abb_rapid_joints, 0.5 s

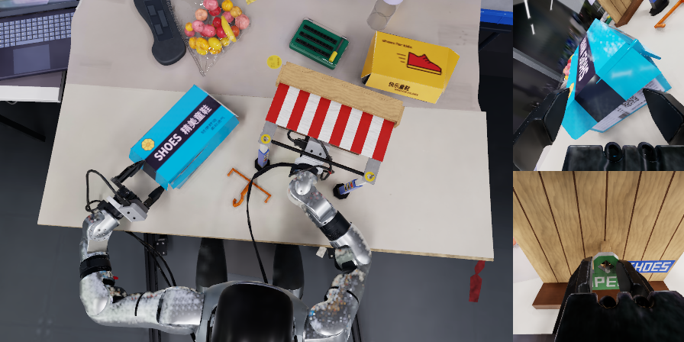R joints -55 -29 44 2 60 15 -64, 446 -95 117, 97 -19 -13, -19 -98 1, 26. L joints 13 66 8 28 -26 -59 -38, 263 302 79, 84 -51 -18, -46 -49 -74, 83. Camera 154 24 919, 19 3 -98, 17 -99 1
T_ROB_R: MoveAbsJ [-54.5,-29.3,44.2,2.2,59.9,14.8,-63.9], vmax, fine, tool0;
T_ROB_R: g_MoveTo 25.6;
T_ROB_L: MoveAbsJ [13.4,65.9,7.7,28.0,-25.9,-58.7,-38.3], vmax, fine, tool0;
T_ROB_L: g_MoveTo 82.6;

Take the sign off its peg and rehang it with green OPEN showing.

T_ROB_R: MoveAbsJ [-53.7,-29.1,44.5,3.0,59.1,13.9,-63.3], vmax, fine, tool0;
T_ROB_R: g_MoveTo 17.7;
T_ROB_L: MoveAbsJ [13.0,66.3,7.4,28.1,-26.0,-58.7,-38.3], vmax, fine, tool0;
T_ROB_L: g_MoveTo 83.2;
